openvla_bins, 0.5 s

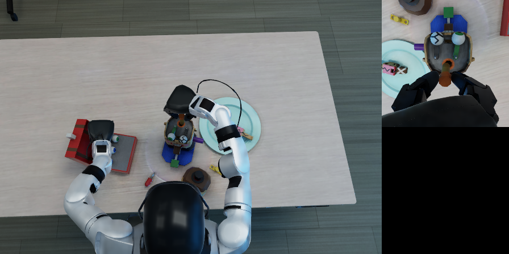R -31 -35 927, 4 37 93, -97 -20 12, 18, tips -9 70 129, -9 94 128, -47 40 57. L -309 37 1060, -21 28 94, 12 -95 30, 7, tips 1 77 120, 0 91 125, 45 46 56. Camera 1064, 1 -34 -94

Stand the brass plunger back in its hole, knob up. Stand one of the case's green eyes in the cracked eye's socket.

127 130 133 128 128 125 0 128 128 128 128 128 128 128 128 128 128 128 128 128 128 128 0 128 128 128 128 128 128 128 128 128
